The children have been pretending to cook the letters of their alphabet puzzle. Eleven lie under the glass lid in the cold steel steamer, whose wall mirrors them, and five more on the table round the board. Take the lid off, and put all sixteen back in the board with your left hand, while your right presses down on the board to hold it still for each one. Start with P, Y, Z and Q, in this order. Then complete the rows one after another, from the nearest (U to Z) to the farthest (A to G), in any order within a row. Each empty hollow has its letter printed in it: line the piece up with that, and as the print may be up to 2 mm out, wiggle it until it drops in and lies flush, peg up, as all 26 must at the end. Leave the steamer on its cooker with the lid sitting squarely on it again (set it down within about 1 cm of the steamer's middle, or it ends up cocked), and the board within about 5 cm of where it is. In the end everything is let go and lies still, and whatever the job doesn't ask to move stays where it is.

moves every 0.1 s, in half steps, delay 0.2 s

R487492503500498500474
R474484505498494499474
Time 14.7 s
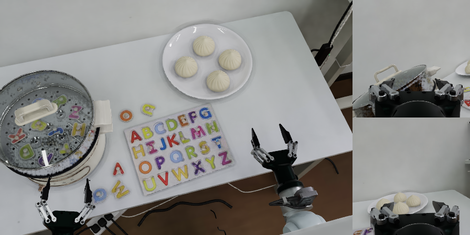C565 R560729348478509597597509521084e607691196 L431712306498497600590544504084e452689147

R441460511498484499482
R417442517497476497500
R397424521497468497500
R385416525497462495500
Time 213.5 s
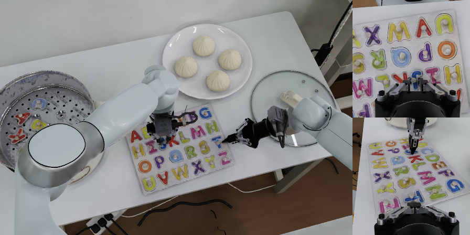C565 R533765348428569497496500600000e625671279 L486765348501600492402499481015e441645290

R503506497 L501502502503500503490
R503506497 L500502500503500503490
R503506497 L496502499505500504490
R503506497 L498504499506500502490
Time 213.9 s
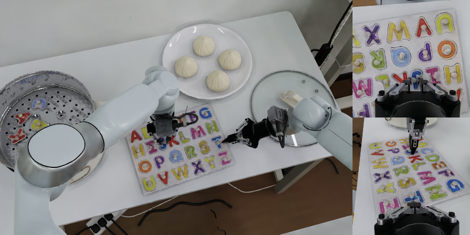C565 R533765348428569497496500600000e625671279 L486765348500600493402498481015e441645290

R503506497 L499504498506500502490
R503506497 Le501488502
R503506497 Le505490504
R503506497 L498504499
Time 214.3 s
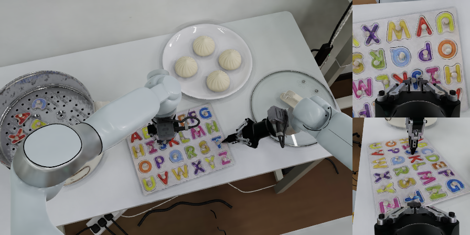C565 R533765348428569497496500600000e625671279 L486765348498600497402498481015e440644290

R503506497
R503506497 L499504498
R503506497 L499504498
R503506497
R503506497
R503506497
R503506497
R503506497
R503506497
R503506497
R503506497 L498500499
R503506497 L500498500
R503506497 L500496500
R503506497
R503506497 L499496502
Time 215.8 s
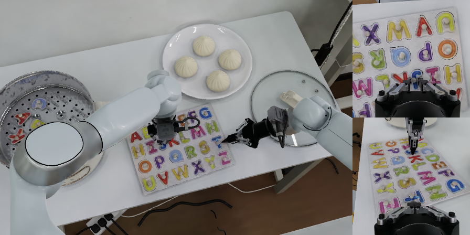C565 R533765348428569497496500600000e625671279 L486765348498600497402498481015e440642291

R503506497 L498496501
R503506497 L498496501498500499490
R503506497 L500496500495500496490
R503506497 L498496501493500496490
R503506497 L501498498493500496490
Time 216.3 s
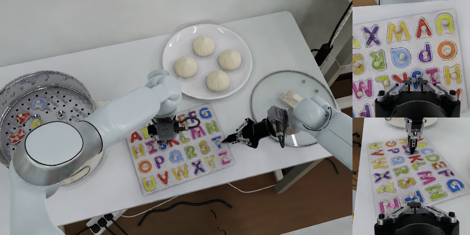C565 R533765348428569497496500600000e625671279 L486764347498600496402498481015e440642291

R503506497 L503500497
R503506497 L503502497
R503506497 L503502497
R503506497 L503502497
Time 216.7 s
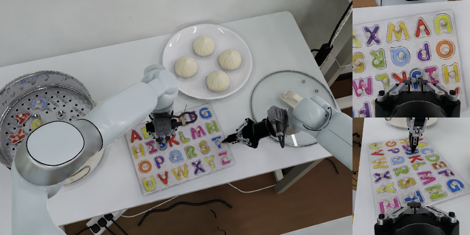C565 R533765348428569497496500600000e625671279 L486764348500600493402499481015e441642291

R503506497 L503502497
R503506497 L503502497
R503506497
R503506497
R503506497
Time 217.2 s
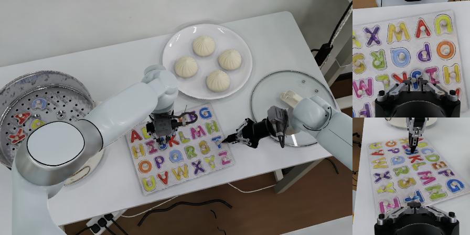C565 R533765348428569497496500600000e625671279 L486764347500600493402499481015e441643291

R503506497
R503506497
R503506497
R503506497
R503506497 L500500500498502501490
R503506497 L502500501
R503506497 L504504501
R503506497 L498504501
R503506497 L498504501
R503506497
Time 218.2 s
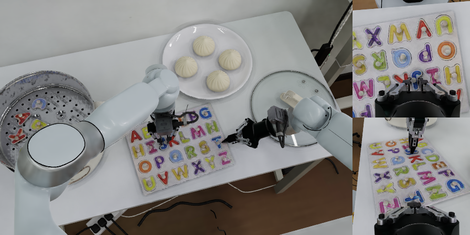C565 R533765348428569497496500600000e625671279 L487764347500600492402499482015e441645290

R503506497 L498502499
R503506497 L496502501
R503506497 L496502501
R503506497
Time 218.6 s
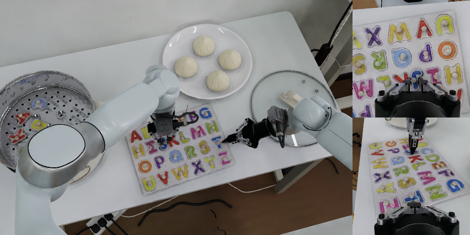C565 R533765348428569497496500600000e625671279 L487765347500600492402499482015e441646290

R503506497
R503506497 L498502501502500501490
R503506497 L498502501503500503490
R503506497 L501502502505500504490
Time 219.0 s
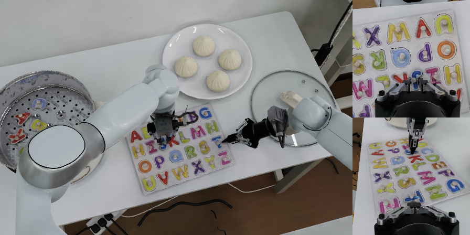C565 R533765348428569497496500600000e625671279 L486765348500600492402498482015e441646290

R503506497 L499500502507500504490
R503506497 L498500501507500504490
R503506497 L498502499507500504490e497480503
R503506497 L500502500507500504490e501478504
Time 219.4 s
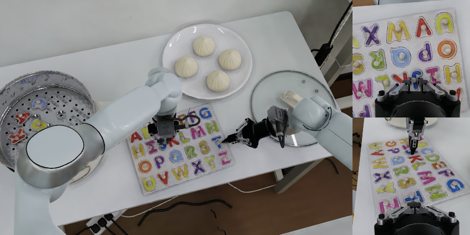C565 R533765348428569497496500600000e625671279 L486765348498600495402497482015e441645290

R503506497 L498502501505500504514
R503506497 L498502499502500501512
R503506497 L498502499502500501509
R503506497 L501502498
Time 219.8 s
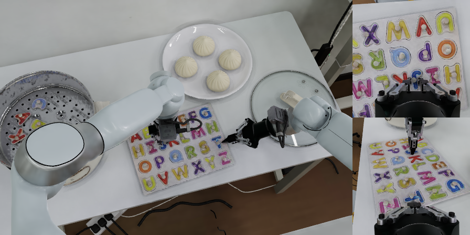C565 R533765348428569497496500600000e625671279 L486765348496600498402495482019e440643290

R503506497
R503506497
R503506497
R503506497
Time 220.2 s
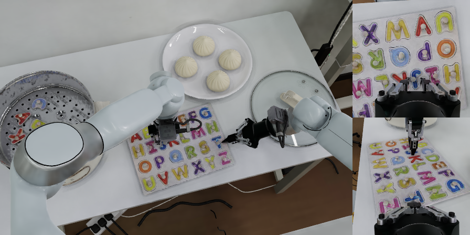C565 R533765348428569497496500600000e625671279 L486765348495600499402495482024e440643290

R503506497 L502500499
R503506497 L505500495
R503506497 L508498492
R503506497 L506498493
R503506497
R503506497 L496498505
R503506497 L496498505
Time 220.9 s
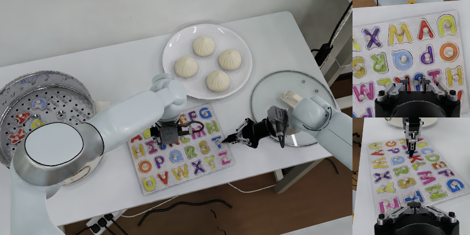C565 R533765348428569497496500600000e625671279 L488765346496600499402496482024e440642290

R503506497 L497498503
R503506497
R503506497
R503506497
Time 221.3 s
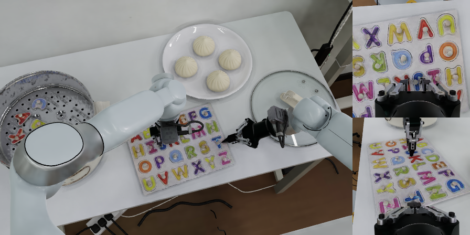C565 R533765348428569497496500600000e625671279 L487765347496600499402496482024e440642290

R503506497
R503506497
R503506497
R503506497
R503506497
R503506497 L500486500
R503506497 L500472500
R503506497 L494438500498494499500
R503506497 L488412499495488496500
R503506497 L462394502495478496500
R503506497 L438392500493472496500
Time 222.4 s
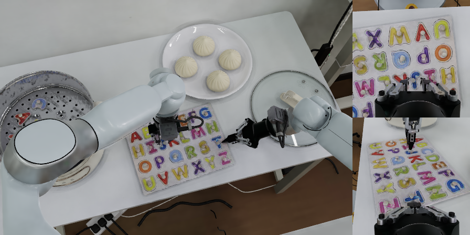C565 R533765348428569497496500600000e625671279 L486757346496600497402495479024e436637290

R503506497 L426394498493468496500
R503506497 L426394498493466494500
R503506497 L426396496493464494500
R503506497 L424396496495460495500
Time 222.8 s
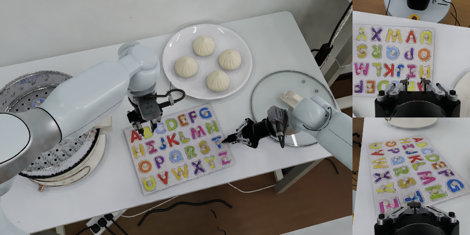C565 R533765348428569497496500600000e625671279 L473736345500600490409496458024e424625286

R503506497 L416402496497458495500e444428456
R503506497 L410410494499458496500e447422450
R503506497 L389428495504456501500
R503506497 L382444491505454504500
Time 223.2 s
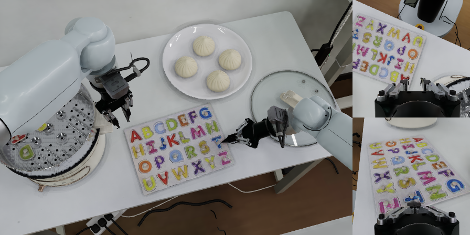C565 R533765348428569497496500600000e625671279 L458715343508599487425498434024e412614277

R503506497 L377466487504456507500
R503506497 L377478487506456510500e461456444
R503506497 L373492486508456515500e471456448
R503506497 L367496486509458519500
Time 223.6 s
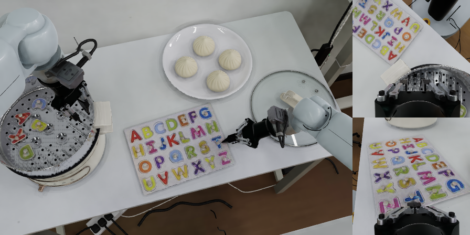C565 R533765348428569497496500600000e625671279 L434705342508599494451498413024e400605265

R503506497 L369502485507460521500
R503506497 L373502486507462521500
R503506497 L375512488505466520500
R503506497 L375522488502468521500e498494493
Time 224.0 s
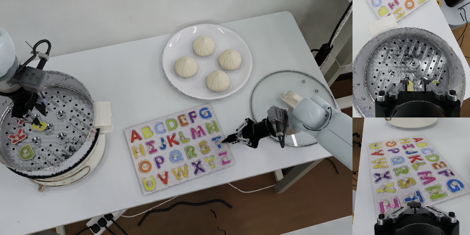C565 R533765348428569497496500600000e625671279 L408705339496600500480499402024e395600256

R503506497 L401558490501470519500e506510514
R503506497 L426586490499474518500
R503506497 L467588491499484512500
R503506497 L489576493498492508500
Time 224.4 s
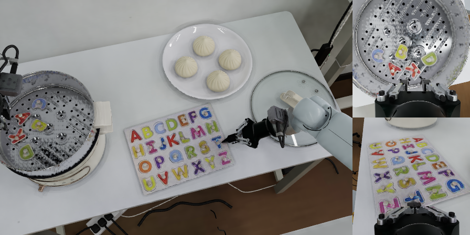C565 R533765348428569497496500600000e625671279 L385711338482598500503501400024e394600255

R503506497 L498546499
R503506497 L501530498
R503506497 L498514499
R503506497 L500508500
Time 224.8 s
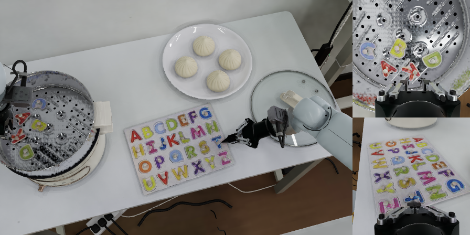C565 R533765348428569497496500600000e625671279 L383724336477597498509500400024e395606259

R503506497 L499504502
R503506497 L500504500
R503506497
R503506497
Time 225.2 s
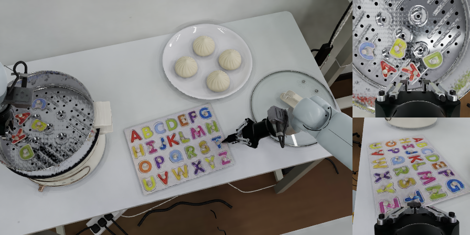C565 R533765348428569497496500600000e625671279 L383725337477597498509500400024e395607260

R503506497
R503506497
R503506497
R503506497
R503506497
R503506497
R503506497
R503506497 L502504501
R503506497 L506506500
R503506497 L509510496
R503506497 L513512497
R503506497 L511514499
R503506497 L508514500
R503506497 L506512502
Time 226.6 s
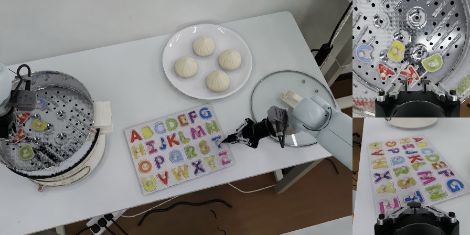C565 R533765348428569497496500600000e625671279 L384727336477597498509500400024e395608260

R503506497 L504512501
R503506497 L503508505
R503506497 L501504504
R503506497 L503500505501500498476
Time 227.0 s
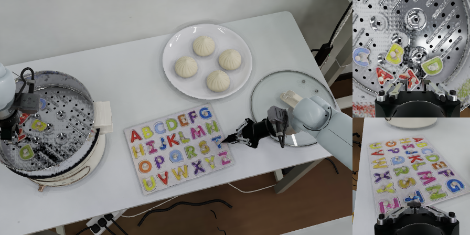C565 R533765348428569497496500600000e625671279 L385730336477597498508500400024e395609261

R503506497 L503500505501500498476
R503506497 L501498502501500498486
R503506497 L502500501500500500493
R503506497 L504500501500500500493
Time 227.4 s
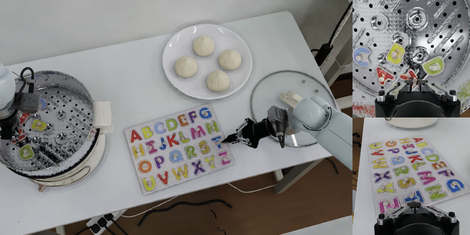C565 R533765348428569497496500600000e625671279 L385730336477597498508500400009e396609261

R503506497 L501498502500500500492
R503506497 L502486501
R503506497 L502472501
R503506497 L499432502500508500493
R503506497 L497402503500514500493
R503506497 L504378507502524499492
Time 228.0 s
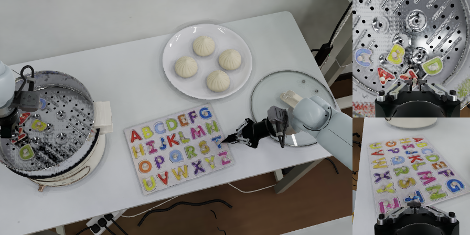C565 R533765348428569497496500600000e625671279 L385727336477597498507499400009e396607260

R503506497 L517374507502530499493
R503506497 L563416511502536501492
R503506497 L607460517500540500492
R503506497 L635492514499546498492
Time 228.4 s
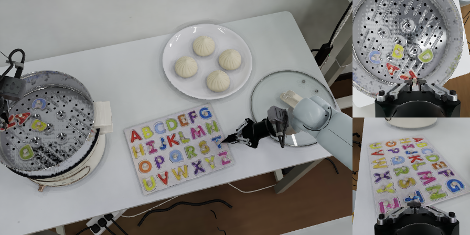C565 R533765348428569497496500600000e625671279 L388705337478598502489500401009e395596254

R503506497 L632494518501546498492
R503506497 L633496516498548499492e537478531
R503506497 L634496518498552499492
R503506497 L630496519500554500492
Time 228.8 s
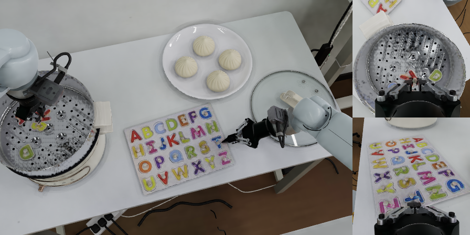C565 R533765348428569497496500600000e625671279 L414703340481598508459499409009e400592257

R503506497 L630496517500552500492
R503506497 L631506515498552499492
R503506497 L631518515496554499492
R503506497 L621542512496554499492
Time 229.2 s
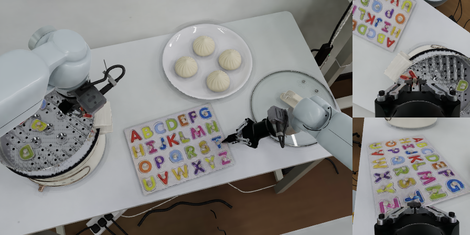C565 R533765348428569497496500600000e625671279 L440702344486598513428499430009e409589265

R503506497 L616554515498552499492
R503506497 L603576512498548499492
R503506497 L596588512498548499492
R503506497 L585600507496546501492
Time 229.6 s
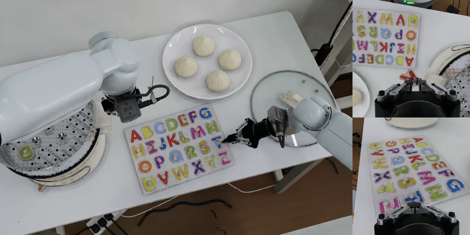C565 R533765348428569497496500600000e625671279 L465711347492598516407498463009e419594276

R503506497 L579606507496544501492e539594548
R503506497 L573610507498540501492e534606542
R503506497 L573614506498534499492
R503506497 L551616504498530499492
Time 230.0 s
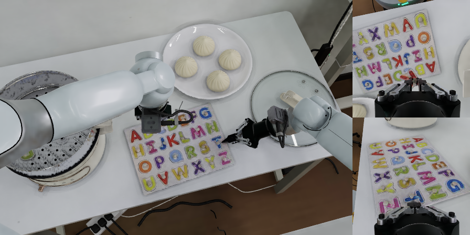C565 R533765348428569497496500600000e625671279 L482730350496599516400497496009e429607286

R503506497 L520620501498528499492
R503506497 L496602501498518501492e511584505
R503506497 L494578498498510501492e508570502
R503506497 L501546502
